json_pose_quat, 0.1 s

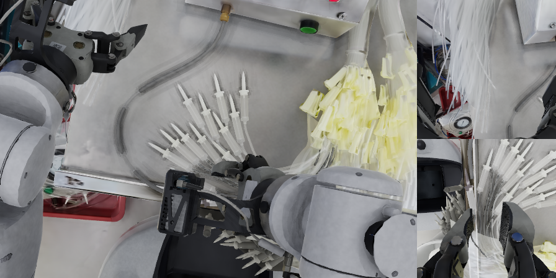R 250 41 114, 3 43 -90, 100 -1 2, 31. L 450 240 155, 77 -13 -62, -17 -99 -1, 121. Camera 288 72 754, 4 0 -100, 15 -99 0
{"right": {"position": [0.250, 0.041, 0.114], "rotation": [0.148, -0.693, -0.686, -0.165], "gripper": 0.031}, "left": {"position": [0.450, 0.240, 0.155], "rotation": [0.033, 0.896, -0.078, 0.435], "gripper": 0.121}}

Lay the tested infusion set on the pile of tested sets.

{"right": {"position": [0.238, 0.056, 0.109], "rotation": [0.155, -0.670, -0.711, -0.147], "gripper": 0.030}}
